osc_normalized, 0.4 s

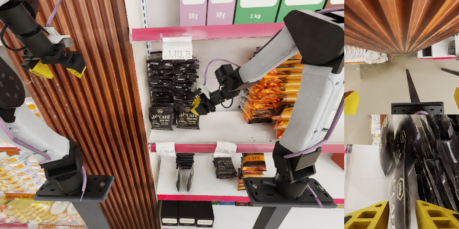R 316 -73 489, 19 82 -55, 98 -10 20, 26. L 187 355 686, 45 0 -90, 0 -100 0, 94. Camera -271 -15 801, 86 6 -50, 5 -100 -4

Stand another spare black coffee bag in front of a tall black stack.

[-0.007, -0.047, 0.100, 0.029, -0.041, -0.039, 0.46, 0.000, 0.000, 0.000, 0.000, 0.000, 0.000, -1.00]
